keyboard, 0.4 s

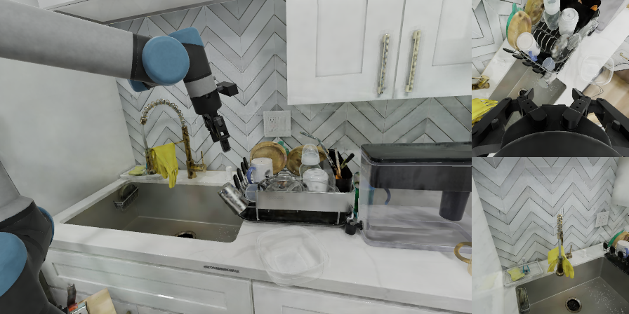R -58 175 652, 19 97 18, 38 9 -92, 85. Camera 464, -3 32 95, 100 9 0

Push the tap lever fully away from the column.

> a10 f38 w113 i5 q14 l6
